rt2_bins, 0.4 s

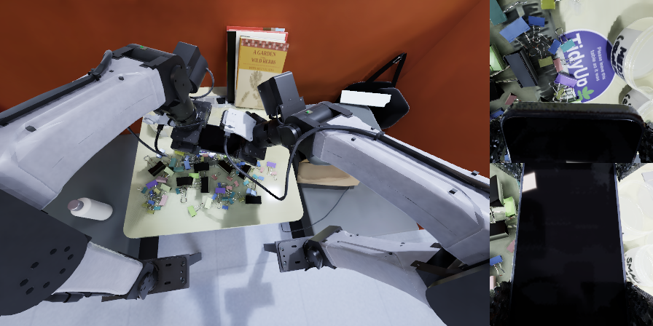R 306 -39 435, 35 53 -77, 93 -32 20, 82. L 343 68 426, 18 -9 -98, 93 -31 20, 94. Camera 50 0 851, 41 -11 -90, -13 -99 6

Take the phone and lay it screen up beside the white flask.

0 128 128 128 128 128 128 145 128 128 127 129 128 128 146
